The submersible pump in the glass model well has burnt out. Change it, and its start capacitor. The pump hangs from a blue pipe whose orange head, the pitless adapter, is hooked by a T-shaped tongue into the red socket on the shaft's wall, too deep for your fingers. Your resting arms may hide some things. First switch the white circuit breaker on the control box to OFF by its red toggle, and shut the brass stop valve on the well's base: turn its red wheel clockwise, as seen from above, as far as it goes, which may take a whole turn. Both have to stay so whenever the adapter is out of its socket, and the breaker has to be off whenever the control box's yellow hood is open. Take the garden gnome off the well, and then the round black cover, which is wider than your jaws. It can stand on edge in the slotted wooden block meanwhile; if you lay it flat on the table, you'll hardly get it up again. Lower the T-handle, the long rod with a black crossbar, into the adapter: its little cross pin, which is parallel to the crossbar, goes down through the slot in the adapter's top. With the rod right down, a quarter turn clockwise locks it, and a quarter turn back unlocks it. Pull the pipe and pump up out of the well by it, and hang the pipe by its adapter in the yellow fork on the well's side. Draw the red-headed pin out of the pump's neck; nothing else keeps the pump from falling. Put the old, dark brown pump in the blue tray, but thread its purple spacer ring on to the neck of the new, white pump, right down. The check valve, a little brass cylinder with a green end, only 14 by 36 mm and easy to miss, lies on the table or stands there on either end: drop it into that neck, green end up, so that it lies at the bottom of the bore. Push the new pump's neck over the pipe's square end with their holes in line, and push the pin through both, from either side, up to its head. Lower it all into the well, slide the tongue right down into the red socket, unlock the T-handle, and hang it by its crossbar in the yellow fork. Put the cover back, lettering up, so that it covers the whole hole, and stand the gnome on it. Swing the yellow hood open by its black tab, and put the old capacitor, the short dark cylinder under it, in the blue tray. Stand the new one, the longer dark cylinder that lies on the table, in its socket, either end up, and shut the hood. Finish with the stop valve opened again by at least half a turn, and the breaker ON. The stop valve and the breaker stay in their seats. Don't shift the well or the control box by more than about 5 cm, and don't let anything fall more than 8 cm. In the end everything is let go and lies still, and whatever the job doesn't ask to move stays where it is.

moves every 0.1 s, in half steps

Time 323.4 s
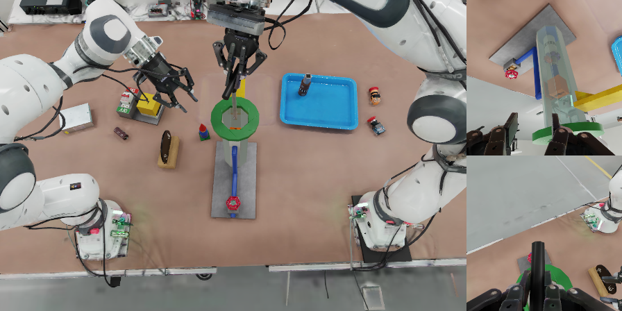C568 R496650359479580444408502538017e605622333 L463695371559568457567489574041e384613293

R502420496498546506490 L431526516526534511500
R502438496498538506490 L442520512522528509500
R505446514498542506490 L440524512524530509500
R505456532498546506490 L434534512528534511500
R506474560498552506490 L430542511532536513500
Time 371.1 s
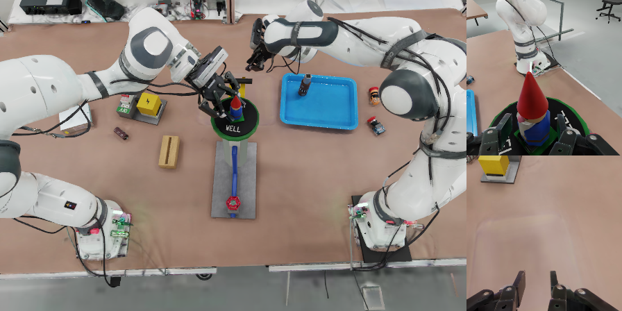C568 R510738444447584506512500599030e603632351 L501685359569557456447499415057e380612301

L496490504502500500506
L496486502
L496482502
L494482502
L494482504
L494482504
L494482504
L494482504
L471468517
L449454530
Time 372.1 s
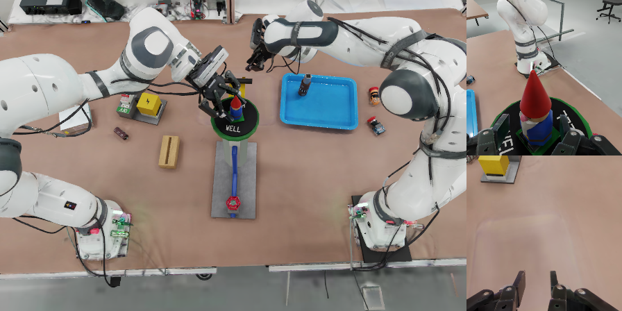C568 R510738444447584506512500599030e603632351 L501684360570557456448499415060e380612301

L441454532
L421460535
L409468535504502504500
L401472536504500506500
L419478523504502506500
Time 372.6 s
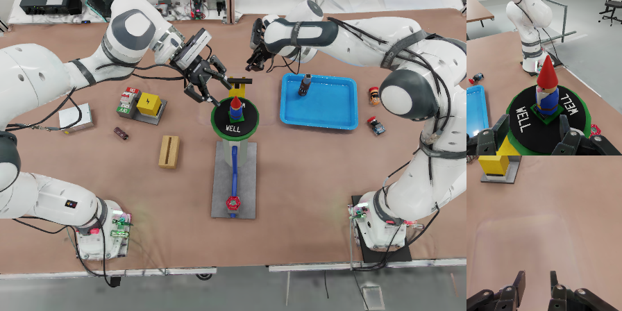C568 R510738444447584506512500599030e603632351 L490679369571556457449499414060e378612302

L417488521504500506500
L415498523506500506500
L405506531506500506500
L417506519504500506500
L415512517504500506500
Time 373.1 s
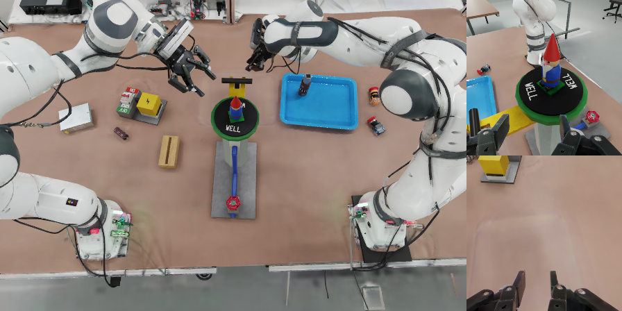C568 R510738444447584506512500599030e603632351 L478680378571558460451500413060e377612302

L413522517504500506500
L405530523504498506500
L419524513502500506500
L419524515502500506500
L417526517502500506500
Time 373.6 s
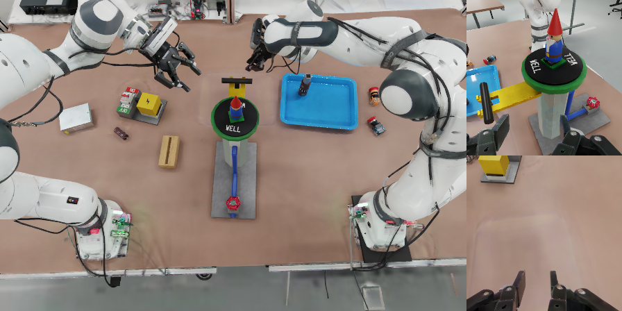C568 R510738444447584506512500599030e603632351 L467684385572560463454500411060e375612303

L411532525502500506500
L425526515
L423528519500500506500
L421530523
L413534529500500506500
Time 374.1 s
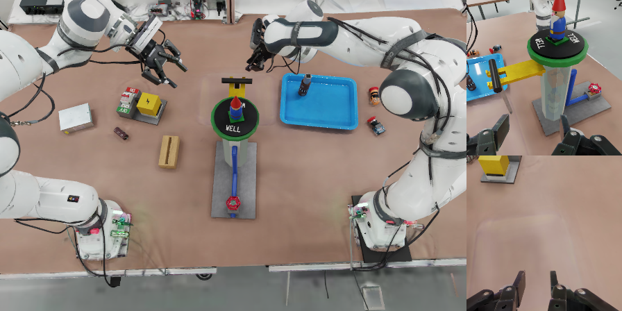C568 R510738444447584506512500599030e603632351 L455689392571562467457501410060e374612305

L429526519
L427528519498500504500
L425530521
L417536527498500506500
L431526520
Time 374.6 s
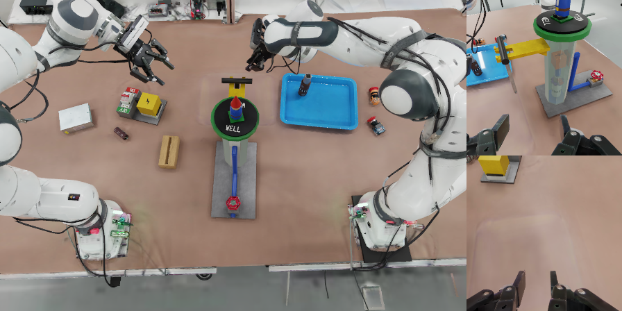C568 R510738444447584506512500599030e603632351 L443695399572563470461500408060e373612309

L431530520498502504500
L429534521500502504500
L419540525500500504500
L433530520
L433536522500500504500
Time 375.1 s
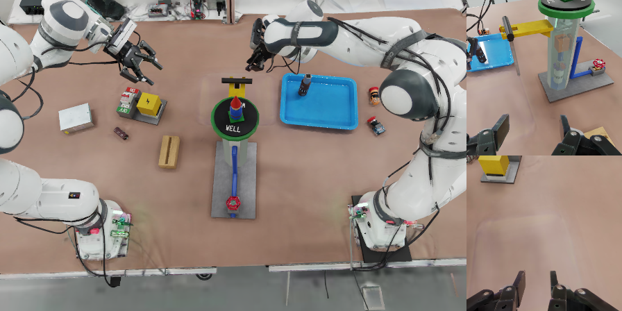C568 R510738444447584506512500599030e603632351 L431702404572564472464500407060e372613314

L433544522
L425552525502500506500
L437540520
L437546520502500506500
L435550518502500506500
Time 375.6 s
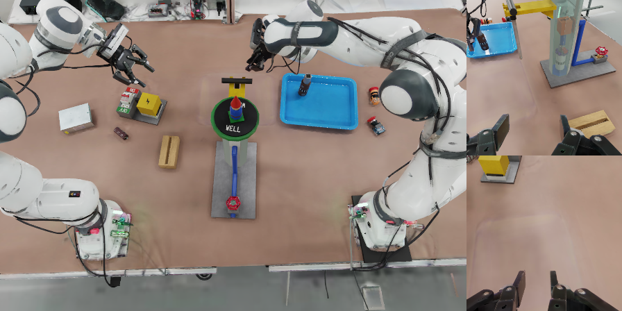C568 R510738444447584506512500599030e603632351 L421711408571565474466500406060e370615319

L429558519502498506500
L441546514
L437550514
L435552514500500504500
L427560517502498506500
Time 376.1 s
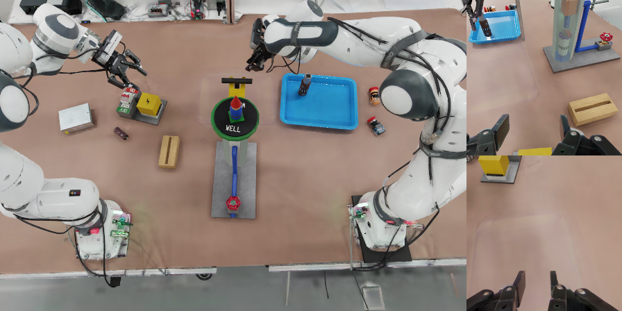C568 R510738444447584506512500599030e603632351 L412722412571567476469500405060e369616325

L439544514
L439546514
L435550514500500504500
L429558517500498504500
L441546514
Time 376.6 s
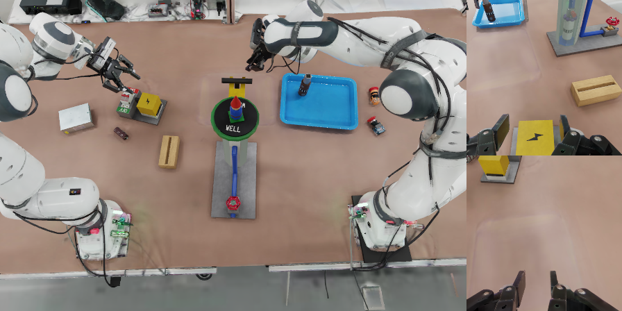C568 R510738444447584506512500599030e603632351 L402732415570568479472500404060e367619331

L439548514500500504500
L435550518502500504500
L431554518
L441542514502500504500
L446538512
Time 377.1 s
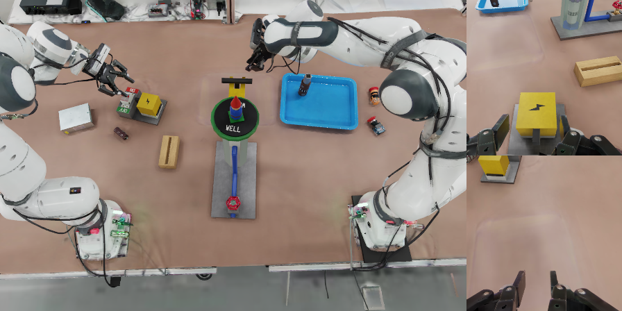C568 R510738444447584506512500599030e603632351 L392743419570569482475500403060e364623338

L454532510
L458526508500502502500
L460522507
L464518505
L468514503500502502500
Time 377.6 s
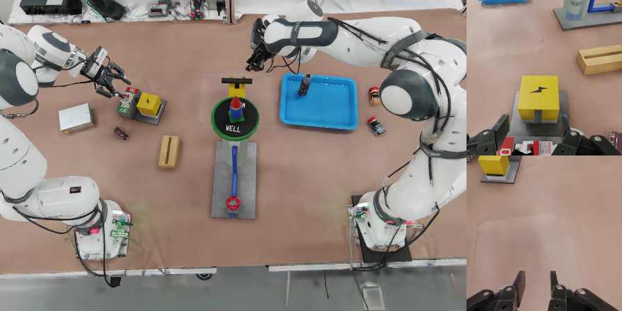C568 R510738444447584506512500599030e603632351 L387748421569570483476500403060e362626342

L470512501
L472510501
L472508499
L472508499500502502500
L476504499
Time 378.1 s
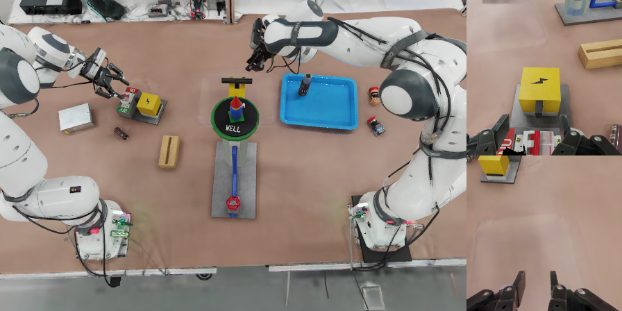C568 R510738444447584506512500599030e603632351 L385751422569570484477500403060e362627344

L480502497
L484498495
L484496495
L484494493
L484494493
L484494493
L484494493
L484494493
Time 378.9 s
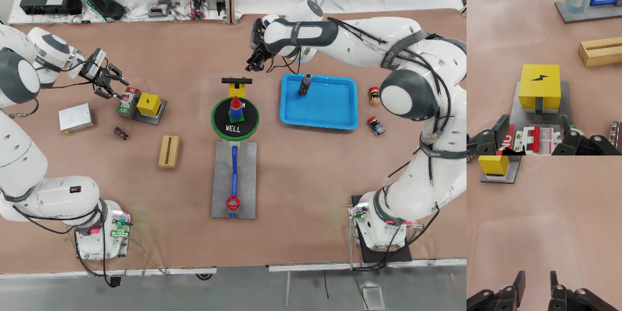C568 R510738444447584506512500599030e603632351 L383752422569571484477500403060e361627344

L488494496
L494494496
L500494494
L504494494
L506494494
L506494494
L506494494
L506494494
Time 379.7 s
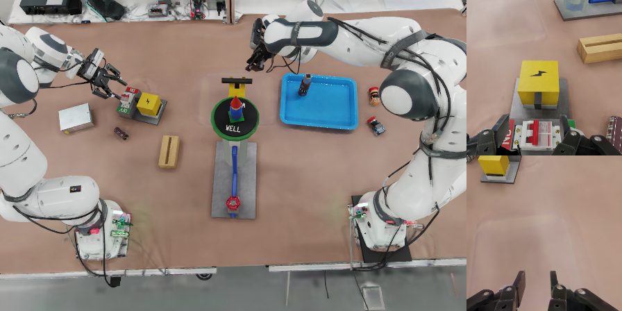C568 R510738444447584506512500599030e603632351 L382752422568571484477500403060e361627344

L506494494
L504494496
L500494498
L500496500
hold
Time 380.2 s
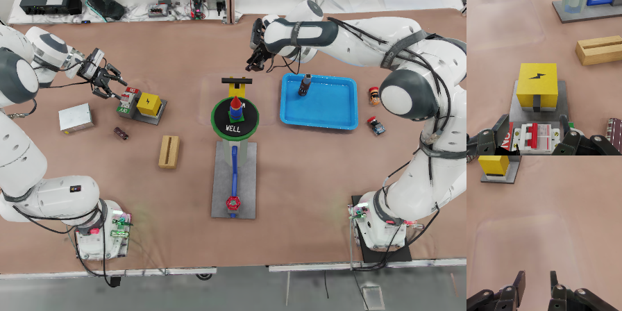C568 R510738444447584506512500599030e603632351 L382751422569571483476500403060e361627344

hold
hold
L516514497500500500482
L528530495500500500482
L528532495500500500484
L532542495
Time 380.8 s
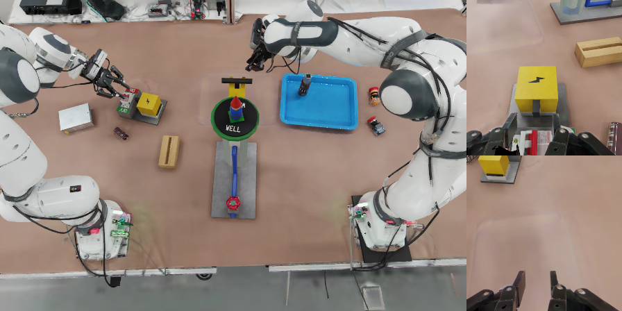C568 R510738444447584506512500599030e603632351 L385753421569570481474499403042e361628345

L530544495
L530542497
L526534497504494502500
L526530499504494500500
L524526501504494500500
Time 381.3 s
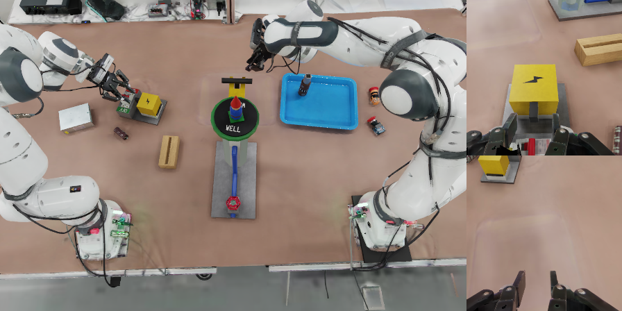C568 R510738444447584506512500599030e603632351 L388758420568570479473498404042e362629347

L524526501504492500500
L524526501504492500500
L526528501504492500500
L526528501504494500500
L522524501504494500500
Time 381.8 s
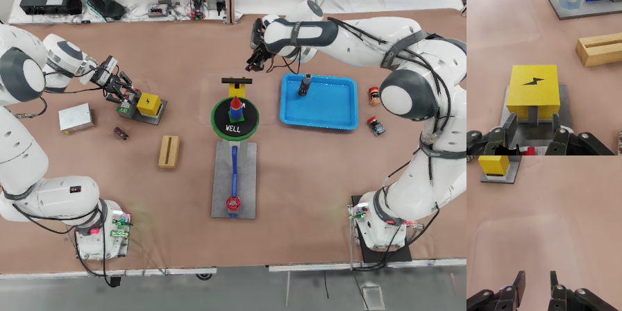C568 R510738444447584506512500599030e603632351 L391760419568571479473498404042e362630348

L518518503504492500500
L514514503504492498500
L510512504504492498500
L510512502504492500500
L510512502504492500500
L510512502504492500500
L510512502504492500500
L510512502504492500500
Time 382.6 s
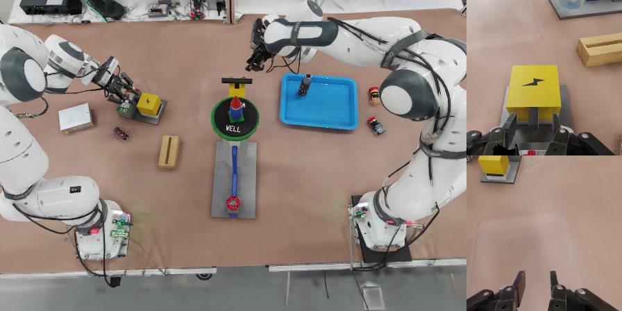C568 R510738444447584506512500599030e603632351 L392761419568571480473498404042e363630348

L510512502504492500500
L508510500504496500500
L504506498
hold
hold
